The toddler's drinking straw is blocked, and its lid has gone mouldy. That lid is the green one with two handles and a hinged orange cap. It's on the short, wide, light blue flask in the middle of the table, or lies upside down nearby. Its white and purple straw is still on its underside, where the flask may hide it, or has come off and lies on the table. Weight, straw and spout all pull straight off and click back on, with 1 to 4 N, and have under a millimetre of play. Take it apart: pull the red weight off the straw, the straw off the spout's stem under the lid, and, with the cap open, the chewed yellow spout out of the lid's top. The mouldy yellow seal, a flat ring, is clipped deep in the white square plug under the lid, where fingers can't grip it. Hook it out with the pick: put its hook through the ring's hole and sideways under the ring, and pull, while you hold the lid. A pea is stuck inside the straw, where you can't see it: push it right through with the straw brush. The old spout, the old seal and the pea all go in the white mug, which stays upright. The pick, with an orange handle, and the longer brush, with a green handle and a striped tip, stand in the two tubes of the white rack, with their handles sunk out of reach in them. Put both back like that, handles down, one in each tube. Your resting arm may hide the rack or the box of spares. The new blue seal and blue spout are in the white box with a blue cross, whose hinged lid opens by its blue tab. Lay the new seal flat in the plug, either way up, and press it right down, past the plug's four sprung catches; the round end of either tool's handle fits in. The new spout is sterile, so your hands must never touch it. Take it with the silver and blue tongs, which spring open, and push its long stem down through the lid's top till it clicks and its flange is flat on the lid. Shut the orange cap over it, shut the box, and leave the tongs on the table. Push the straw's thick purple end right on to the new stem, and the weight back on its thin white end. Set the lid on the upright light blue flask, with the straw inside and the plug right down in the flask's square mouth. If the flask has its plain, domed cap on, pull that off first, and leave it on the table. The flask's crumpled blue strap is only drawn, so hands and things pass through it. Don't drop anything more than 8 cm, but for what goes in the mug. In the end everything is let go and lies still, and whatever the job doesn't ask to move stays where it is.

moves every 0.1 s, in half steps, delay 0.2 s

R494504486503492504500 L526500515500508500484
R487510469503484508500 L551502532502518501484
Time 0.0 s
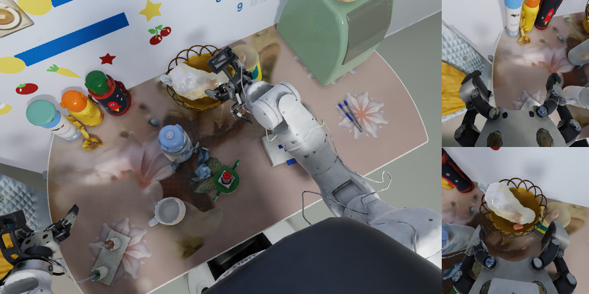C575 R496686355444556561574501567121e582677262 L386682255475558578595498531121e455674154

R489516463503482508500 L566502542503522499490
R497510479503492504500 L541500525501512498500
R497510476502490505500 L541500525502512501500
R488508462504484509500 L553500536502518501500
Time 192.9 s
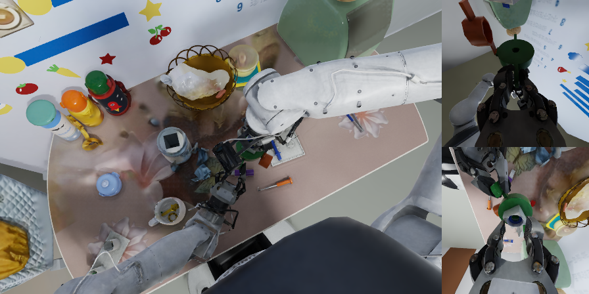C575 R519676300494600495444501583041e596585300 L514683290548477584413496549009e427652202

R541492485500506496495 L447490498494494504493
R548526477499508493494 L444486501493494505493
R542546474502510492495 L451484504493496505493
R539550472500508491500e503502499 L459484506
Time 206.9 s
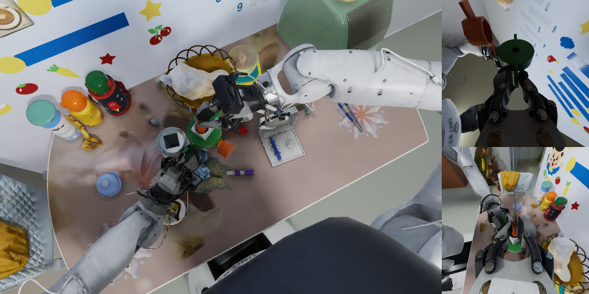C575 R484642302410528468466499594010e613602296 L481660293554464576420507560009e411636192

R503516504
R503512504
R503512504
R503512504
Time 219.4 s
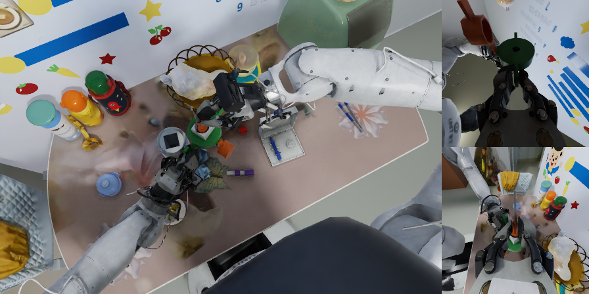C575 R484641302409528468467501594010e613601296 L481660293554464576420507560009e411637192

R498480517
R499484524
R500486527
R500492518
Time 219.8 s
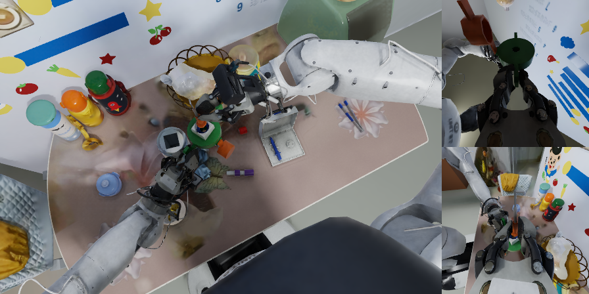C575 R484637304409528468467501594010e613600296 L481660293554464576420507560009e411637192

R499498506
hold
hold
R502506496
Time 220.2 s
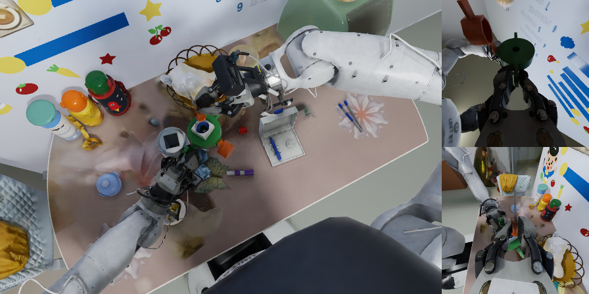C575 R484635307409528468467500594010e612600296 L481660293554464576420507560009e411637192

R502510492
R502512487
R501512489
R503514490497500501490
R504516493
R504518493
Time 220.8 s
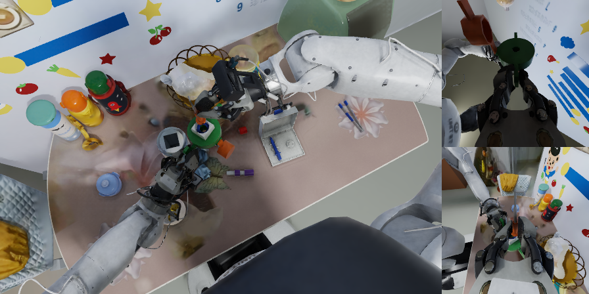C575 R484636305409528468467500594010e612600296 L481660293554464576420507560009e411637192

R503518495
R504518497
R503514499
R504516500
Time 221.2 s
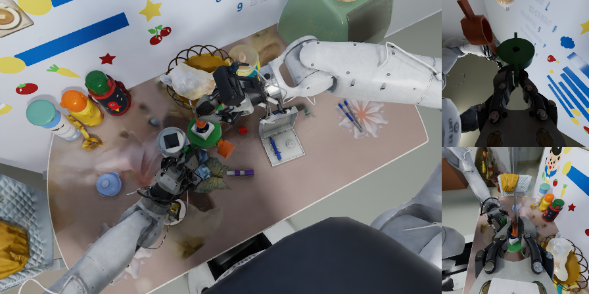C575 R484639304409527468467500594010e613601296 L481660293554464576420507560009e411637192

R504518502
R504516502
R502510501
R502506501
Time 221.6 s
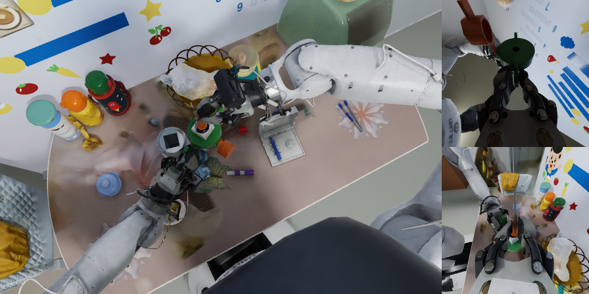C575 R484641304409527468466500594010e613601296 L481660293554464576420507560009e411637192

R502506501
R502506501
R502506501
R502506501
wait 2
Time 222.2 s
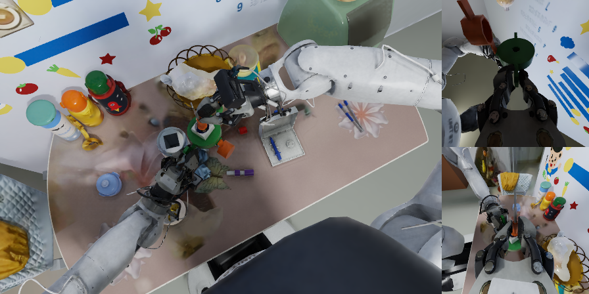C575 R484642304409527468467501594010e613602296 L481660293554464576420507560009e411637192

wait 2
R502504501
R502508501
R500510500
R500510500
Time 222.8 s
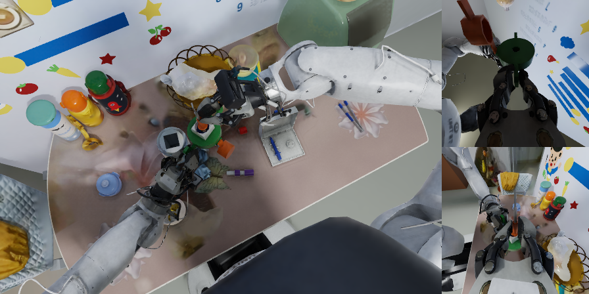C575 R485642304409527468467501594010e613602296 L481660293554464576420507560009e411637192

R501512498
R501514498
R502516496
R502518496 L500496500
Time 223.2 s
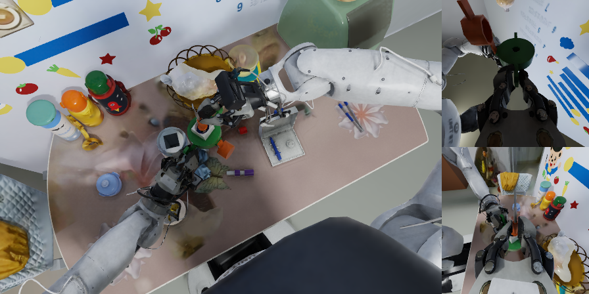C575 R484643304409526468467500594010e613602296 L481661293554464576420507560009e411637192

R502516496 L500494500
R500500500500500500490 L500494500
R500500500 L500494500
L500496500
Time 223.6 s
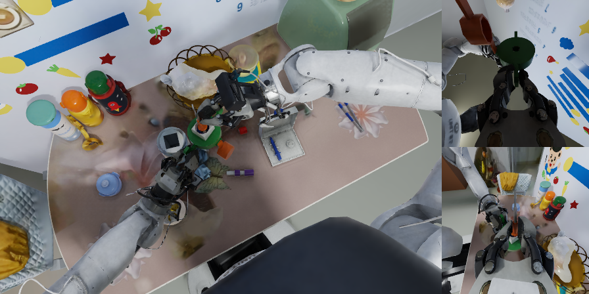C575 R484644304409526468467500594010e612603296 L481661293554464576420507560009e411637192

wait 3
R500504496
R502504492
R501506489
R500506487
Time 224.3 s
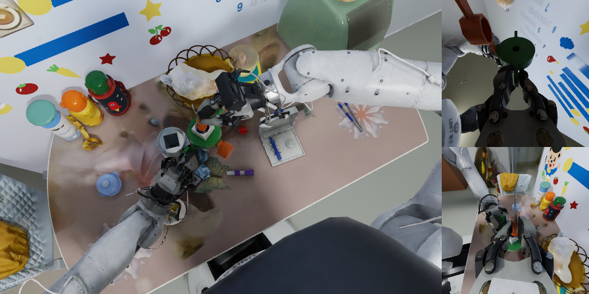C575 R484644304409525469467500595010e612603296 L481661293554464576420507560009e411637192

R501506489
R503504495
R502504496
R502504496
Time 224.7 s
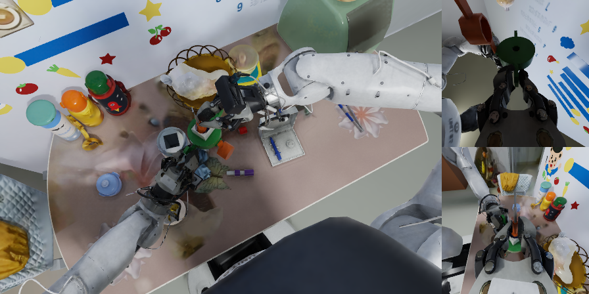C575 R484644302409525468467500594010e613603296 L481660293554464576420507560009e411637192

R502504496
R501504498
R501504498
R501504498
R501504498
R501504498
R501504498
hold
R504498502496500500490
R506492505493500501490
R504490511495502502490
R504488511
R504490511
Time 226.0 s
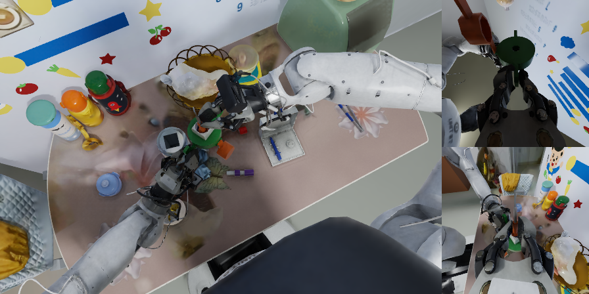C575 R485644302409525467467503594010e613603296 L481660293554463576420507560009e411637192

R503492513
R502494510
R500494509
R500494509
